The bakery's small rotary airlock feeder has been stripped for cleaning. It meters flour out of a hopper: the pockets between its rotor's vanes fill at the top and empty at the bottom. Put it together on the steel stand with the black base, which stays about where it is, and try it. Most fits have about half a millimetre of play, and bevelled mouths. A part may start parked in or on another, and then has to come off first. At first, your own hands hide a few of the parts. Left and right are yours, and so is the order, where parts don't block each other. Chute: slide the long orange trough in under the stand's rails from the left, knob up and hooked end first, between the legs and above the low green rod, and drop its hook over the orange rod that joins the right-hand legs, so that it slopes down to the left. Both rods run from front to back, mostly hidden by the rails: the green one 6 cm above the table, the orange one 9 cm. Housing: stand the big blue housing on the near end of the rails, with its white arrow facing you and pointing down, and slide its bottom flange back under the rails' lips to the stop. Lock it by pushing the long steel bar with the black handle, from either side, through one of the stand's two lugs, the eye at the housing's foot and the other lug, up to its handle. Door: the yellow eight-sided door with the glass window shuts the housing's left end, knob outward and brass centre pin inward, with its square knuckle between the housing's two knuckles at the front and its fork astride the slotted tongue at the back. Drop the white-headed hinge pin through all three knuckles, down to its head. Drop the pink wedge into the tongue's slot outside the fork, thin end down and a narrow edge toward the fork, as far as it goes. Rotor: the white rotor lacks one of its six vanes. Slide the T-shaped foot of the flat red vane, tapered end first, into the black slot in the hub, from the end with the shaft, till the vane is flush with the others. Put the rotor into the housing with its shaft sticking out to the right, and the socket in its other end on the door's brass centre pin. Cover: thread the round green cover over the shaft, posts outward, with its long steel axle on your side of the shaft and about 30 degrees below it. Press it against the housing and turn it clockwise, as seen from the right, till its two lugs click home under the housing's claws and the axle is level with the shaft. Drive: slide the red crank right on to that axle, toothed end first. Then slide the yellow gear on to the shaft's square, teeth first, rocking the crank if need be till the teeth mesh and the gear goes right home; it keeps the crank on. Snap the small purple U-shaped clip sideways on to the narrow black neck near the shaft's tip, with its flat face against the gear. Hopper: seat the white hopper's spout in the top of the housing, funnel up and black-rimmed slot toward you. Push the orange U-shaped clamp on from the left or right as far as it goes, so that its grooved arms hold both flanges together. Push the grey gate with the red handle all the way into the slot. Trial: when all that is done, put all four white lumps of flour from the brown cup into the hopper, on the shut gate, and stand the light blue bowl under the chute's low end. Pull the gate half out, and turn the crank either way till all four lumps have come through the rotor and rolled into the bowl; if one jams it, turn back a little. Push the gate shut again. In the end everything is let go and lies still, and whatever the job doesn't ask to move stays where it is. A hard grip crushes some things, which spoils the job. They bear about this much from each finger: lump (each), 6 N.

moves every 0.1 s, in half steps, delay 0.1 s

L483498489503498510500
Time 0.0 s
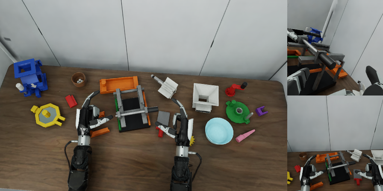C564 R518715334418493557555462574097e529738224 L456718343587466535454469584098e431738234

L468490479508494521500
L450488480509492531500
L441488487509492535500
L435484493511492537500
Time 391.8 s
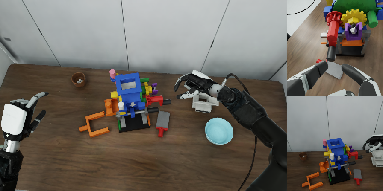C564 R529706351429563470472514595022e592656278 L409691331552559562530420551070e374718227

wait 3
R500504500e502506500
R500516500504500498500e504518496
R500532498508500495500e505532494
R500548496512502495500e509550487
R501558494516504495500e510564481
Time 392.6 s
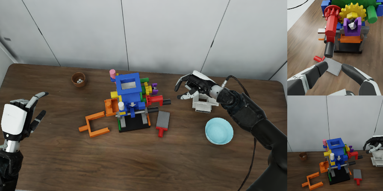C564 R531709352430567474473510596022e593660276 L409691331552559562530420551070e374718227

R505562492518506494500e512576473
R507562491522508494500e511584465
R514554495528510494500e510590457
R524546494530514493500e512592447
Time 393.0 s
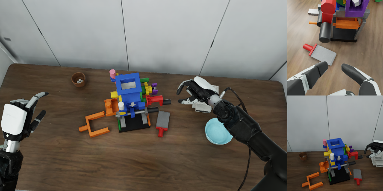C564 R534719352435575490478494597022e596673270 L409691331552559562530420551070e374718227

R536534493534518495500e511590437
R547524490536520493500e508584429
R557514485535522491500e506578425
R565504482533524491500e504568423
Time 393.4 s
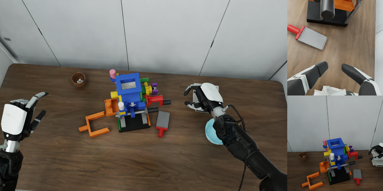C564 R543723353443580519489469594022e598688259 L409691331552559562530420551070e374718227

R566496478531524491500e502558428
R564494476527524492500e500548432
R554492475523520492500e499538442
R540494479518514494500e498528456
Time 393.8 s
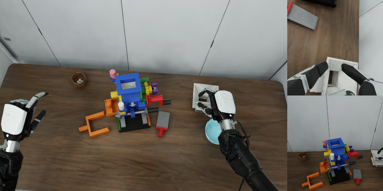C564 R557720350455577546500448586022e599698247 L409691331552559562530420551070e374718227

R523498484510508497500e498518472
R507502493e497510488
R498502498
R494502501
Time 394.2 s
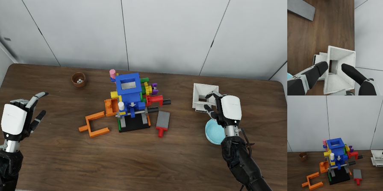C564 R561719348460575553503443582022e599701241 L409691331552559562530420551070e374718227

R494502501
R494502501
hold
hold
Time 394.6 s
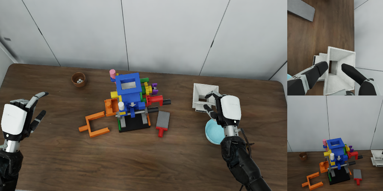C564 R561719348459574553503443582022e598702241 L409691331552559562530420551070e374718227

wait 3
R506506499502504498500e496508496
R520516500507514493500e483530487
R538532497513524489500e466554475
R547546488515530487500e455568464
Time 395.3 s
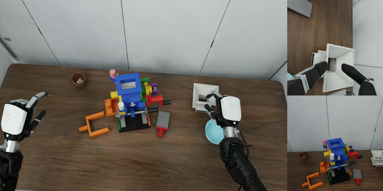C564 R563720348466573559504439579022e596705240 L409691331552559562530420551070e374718227

R548552480511530489500e453564462
R535542481505522494500e465544469
R519522488502512498500e485520485
R510506495
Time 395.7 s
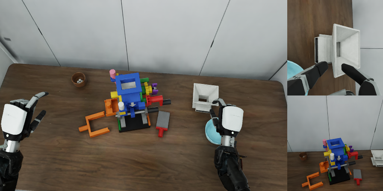C564 R570728345482571568512433573022e589715234 L409691331552559562530420551070e374718227

R506498499
R504498502
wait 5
R499510510
R496518522
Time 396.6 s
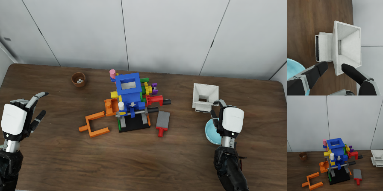C564 R571728345483571569513433573022e588716234 L409691331552559562530420551070e374718227

R492524527
R488522527502498502500e457530518
R490518521e457532512
R493520515
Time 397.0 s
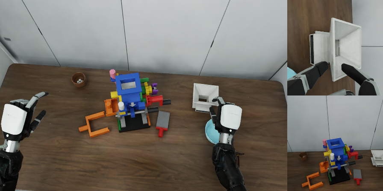C564 R571731350484570570512431571022e584718237 L409691331552559562530420551070e374718227

R497518512
R495516512
R493506509500500500478e478514506
R494500504500500500478e482512500
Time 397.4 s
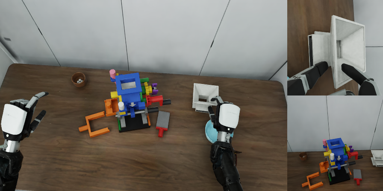C564 R571735352484570569513432572013e580721239 L409691331552559562530420551070e374718227

R494502501
R496500498
R496500498
R494480501
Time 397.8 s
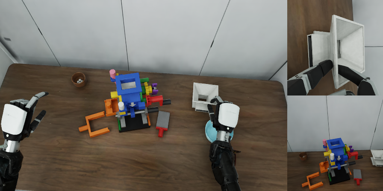C564 R571735353484570570514432572004e579722239 L409691331552559562530420551070e374718227

R494460501
R496446500
R502434502e496504496
R504452502e490508499
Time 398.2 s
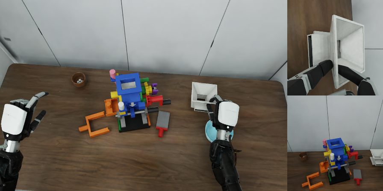C564 R569730352483572567513434574004e579722239 L409691331552559562530420551070e374718227

R504472502506500501500
R496492500
R496498500
R498496500
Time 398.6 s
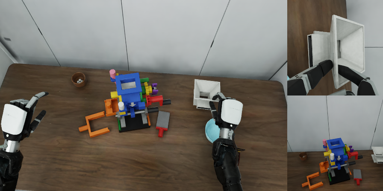C564 R570726352483571569513433573004e579722238 L409691331552559562530420551070e374718227

R498494500
R498494500
R498494500
R500496500
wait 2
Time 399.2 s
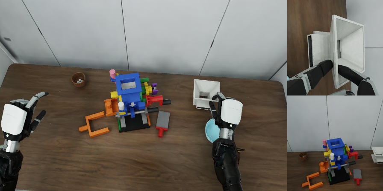C564 R570726352483571569513432573004e579722238 L409691331552559562530420551070e374718227

hold
R487466483500498498500
R471434464500494496500
R450410480501490494500
R442404501503490494500e476508530
R433404520504490496500e452516554
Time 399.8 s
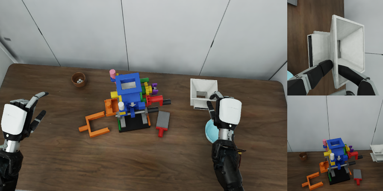C564 R563714349483572567508433574004e580721238 L409691331552559562530420551070e374718227

R426400526506492499500
R420402525508490499500
R418402523510490499500
R417406517508490499500e436498576
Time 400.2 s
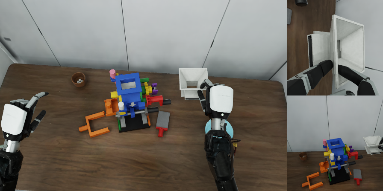C564 R550697353482571568500431572004e572723249 L409691331552559562530420551070e374718227

R415410513508490501500e430494576
R408410506508490503500
R408412500508490501500
R405414492508488501500
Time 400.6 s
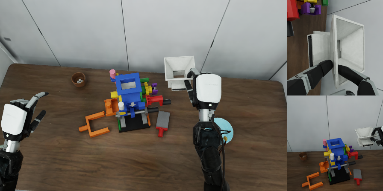C564 R535682354479569570496428569004e560721262 L409691331552559562530420551070e374718227

R402418486508488503500e417482559
R400426478506488505500e406484552
R393432473506488505500
R403448472503488506500
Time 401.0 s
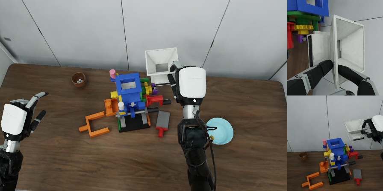C564 R518668352475566571493425566004e546718273 L409691331552559562530420551070e374718227

R413464471499488506500
R428476476497492506500e405492510
R450484484498494504500e410500500
R453496486495492506500
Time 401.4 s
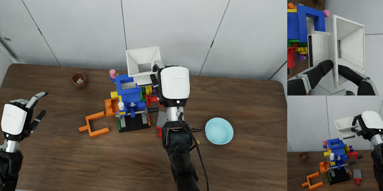C564 R503661347470565570491425566004e532715277 L409691331552559562530420551070e374718227

R463504489492496505500
R465504489492496505500e437498489
R465502489494496504500e435498485
R469504491494496504500
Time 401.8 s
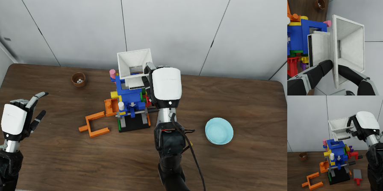C564 R497662345467567567491427568004e521715276 L409691331552559562530420551070e374718227

R477506494494496503500
R481504494
R479502494e469498493
R479502494496498502500e467498491
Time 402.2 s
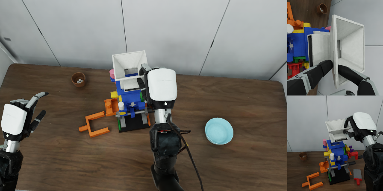C564 R494662344466568565491429570004e515715275 L409691331552559562530420551070e374718227

R477504494496496504500
R486504495
R492504499
R494502499
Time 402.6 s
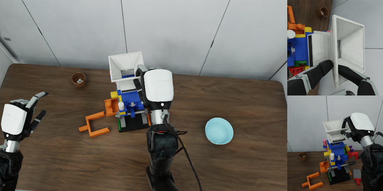C564 R491662343464568564491429570004e511715274 L409691331552559562530420551070e374718227

R494502499
R496502498
R496502500
R496502500
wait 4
R498504496496502498500
R496506494494502499500
R496508494
R498508498
R502512500
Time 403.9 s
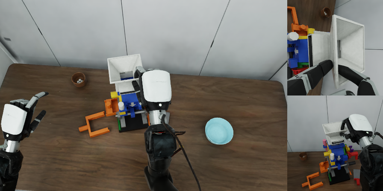C564 R490664342465571561491432573004e510715273 L409691331552559562530420551070e374718227

R502508500
hold
hold
hold
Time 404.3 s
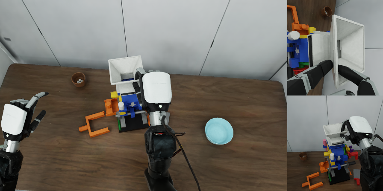C564 R491666342465571562491432573004e510716272 L409691331552559562530420551070e374718227

hold
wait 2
R502500500502500500500
R502502500504500500500
R502508500
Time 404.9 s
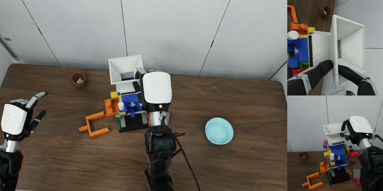C564 R491666342465570563492431572004e510716271 L409691331552559562530420551070e374718227

R500510500
R500510500
R498510500
R498510500
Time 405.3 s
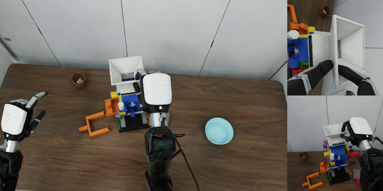C564 R491667342465569563492431571004e511718270 L409691331552559562530420551070e374718227

R498510500
R500510500
R500510500
R500510500
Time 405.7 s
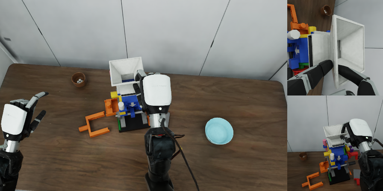C564 R491669342465569563492431572004e511719269 L409691331552559562530420551070e374718227

R498510500
R498512500
R498512500
R500510500
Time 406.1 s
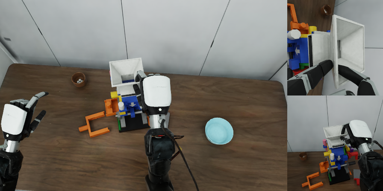C564 R491670342465569564492430571004e511720267 L409691331552559562530420551070e374718227

R500508500
R498506500
R498504500
R498504500
R500506500
R500504500
hold
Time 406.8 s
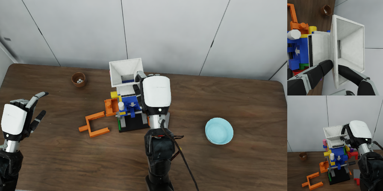C564 R491670342465568564492430571004e511720267 L409691331552559562530420551070e374718227

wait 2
R500502500500500500519
R500502500500500500519
R500502500500500500510
hold
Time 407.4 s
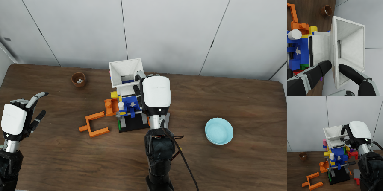C564 R491671342465569563492430571012e511720267 L409691331552559562530420551070e374718227

hold
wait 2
R501482484
R499466470
R499454462
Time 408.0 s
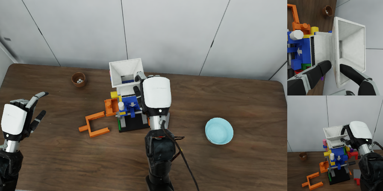C564 R491670341465569563491431572012e511720267 L409691331552559562530420551070e374718227

R496448458
R498464474
R497480490
R500496498
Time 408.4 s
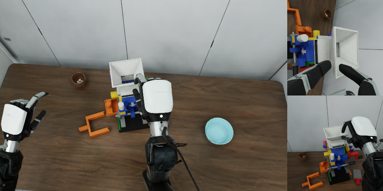C564 R491662335464568564491429570013e509716271 L409691331552559562530420551070e374718227

hold
hold
hold
hold
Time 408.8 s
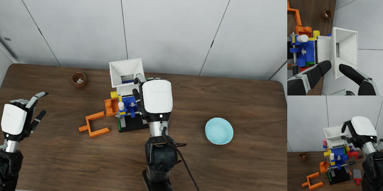C564 R491662335464568564491430570013e509716271 L409691331552559562530420551070e374718227

hold
R525484508508502497500 L518516498490504505515
R548468516516502495500 L534532497483510511515
R554466518518504494500 L536532495485512509509
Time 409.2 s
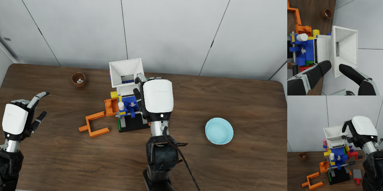C564 R492661335465568565490429569013e510716272 L411694331552563558532423554078e374718227

R564478521516506495500 L528530502487510511500
R568488524514504495500 L529534508483512513500
R575494530514506495500 L531534509483512513500
R580510525510508495500 L527532510485512513500
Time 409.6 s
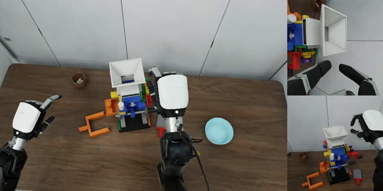C564 R503656339468561573489421561013e522717275 L417701331550573546543432560082e372715230

R580522519506508496500e556524477 L525536508483512513500
R578528517506508496500e550524474 L523536506483510515500
R575534512504506496500 L520532504483510515500
R577540506501504494500 L520532502483510515500
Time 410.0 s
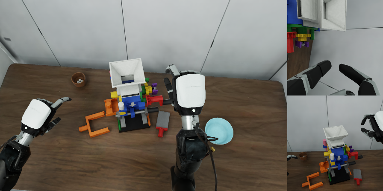C564 R517659343472557577489418557013e533721271 L422709332546582534553444564082e369713235

R576540502501506494500 L514532505485510515500
R576542496502506496500 L514532503485510515500
R571546490502502496500 L512534499483510517500
R571546488 L512532497485510517500
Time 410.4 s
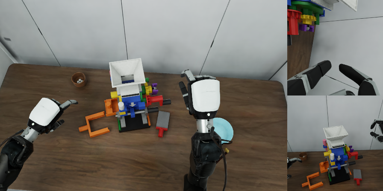C564 R529666342475556579487417555013e544725263 L424716332538590521562458566082e368710240

R571548482500502496500 L508530497485510515500
R568546476500502496500 L506530496485510517500
R566546474498500496500 L506528496485510517500
R566544468 L504526496485510517500
